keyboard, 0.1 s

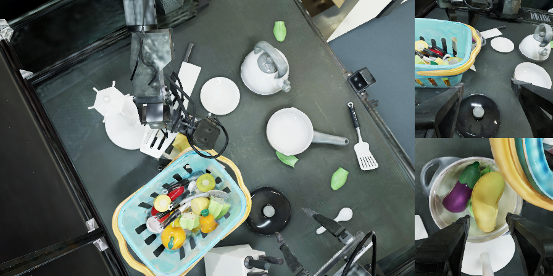R -81 689 120, 6 99 -16, -40 -12 -91, 44. L 162 586 -63, -60 34 72, 73 -12 67, 59. Camera 759, 0 99 17, 100 0 0

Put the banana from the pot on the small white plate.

R> f2
